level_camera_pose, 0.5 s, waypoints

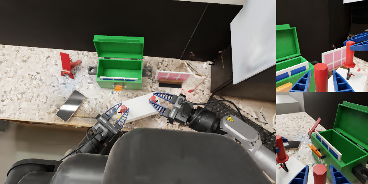R 64 710 162, -86 21 47, 48 1 88, 30. L -59 724 127, 64 -8 77, 77 0 -64, 32. Camera 914, 0 97 26, 100 0 0
R516678291414521547548501588030 L485681282564492577577500436032

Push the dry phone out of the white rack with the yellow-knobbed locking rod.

R523676284414521547548501588032 L480682276565494576576501435038
